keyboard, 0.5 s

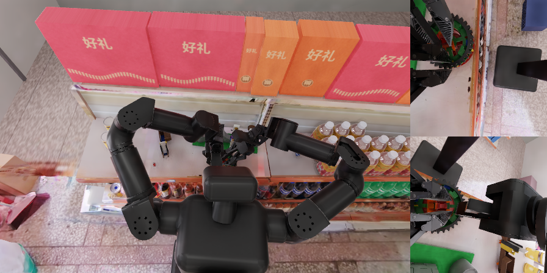R 101 1031 499, -64 74 -21, -31 1 95, 22. L 47 1036 496, -1 100 2, -100 -1 -3, 14. Camera 1088, 1 85 53, 100 -1 0

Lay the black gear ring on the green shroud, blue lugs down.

R> x11 L> w7 e6 x14
